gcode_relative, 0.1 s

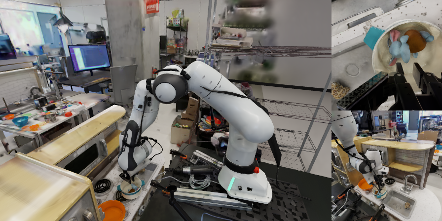R 541 78 98, 3 0 -100, 31 95 0, 22. Camera 40 661 894, 39 -82 -42, -90 -43 0

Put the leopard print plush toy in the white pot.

G91 G1 X5.6 Y-13.2 Z-0.6 A-1.5 B0.0 C3.8 S25.9
